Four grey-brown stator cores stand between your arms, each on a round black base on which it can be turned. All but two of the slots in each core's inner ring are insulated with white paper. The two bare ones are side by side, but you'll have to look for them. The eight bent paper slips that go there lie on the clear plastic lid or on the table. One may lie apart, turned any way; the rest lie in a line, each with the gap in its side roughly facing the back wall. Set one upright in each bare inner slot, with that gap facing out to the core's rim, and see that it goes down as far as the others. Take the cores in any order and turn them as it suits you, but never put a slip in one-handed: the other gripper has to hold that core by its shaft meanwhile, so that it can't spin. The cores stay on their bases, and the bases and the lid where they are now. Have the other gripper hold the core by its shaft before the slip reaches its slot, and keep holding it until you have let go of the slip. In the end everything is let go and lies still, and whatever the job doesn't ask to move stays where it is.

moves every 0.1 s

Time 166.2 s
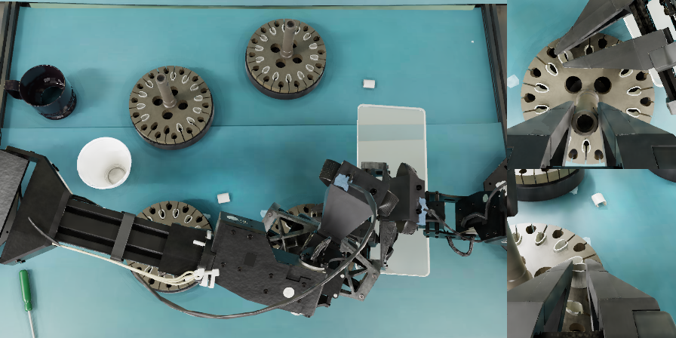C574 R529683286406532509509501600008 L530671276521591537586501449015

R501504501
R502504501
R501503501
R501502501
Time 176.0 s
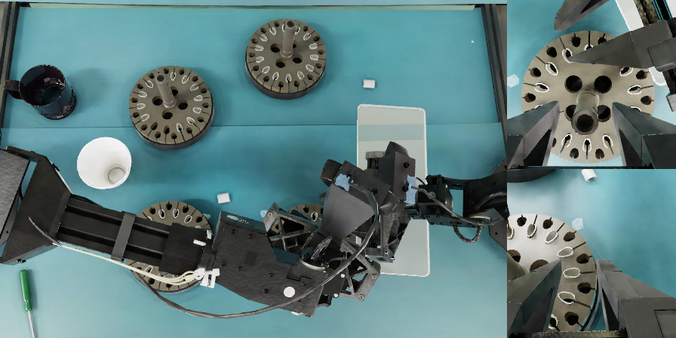C574 R532680289416553509516510598025 L530670276522591536585501447037

R506493519491508494500 L499471502498506496500
R505494519493508496500 L497463504497507495500
R505495520493508496500 L494461505497509496500
R506494524492510495500 L493455506496510495500
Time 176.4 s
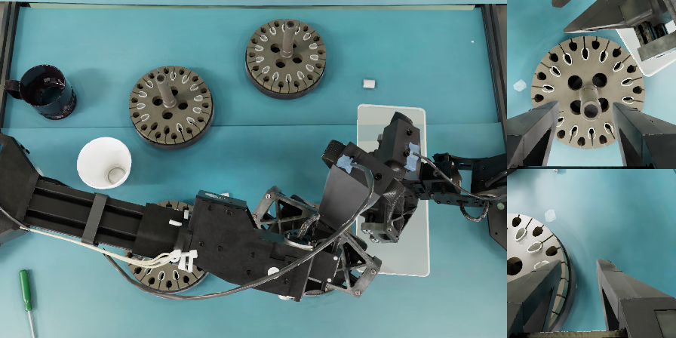C574 R536679296421561511528518594025 L529659277528591530579496439037

R508496527492511494500 L490454511497511494500
R507495527493511495500 L487457513498513495500
R506495527494511495500 L486458514498513495500
R505495528494511495500 L481464518498513496500
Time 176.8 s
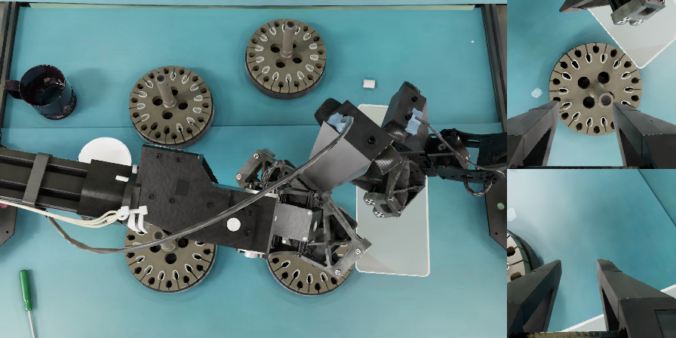C574 R541680305428568516541523588025 L525645282537590523568491427037

R505496528493512495500 L478468521499513496500
R505496528494512496500 L477472523499513497500
R505496528494511495500 L475479525500512498500
R505496528494511495500 L472486527501512498500
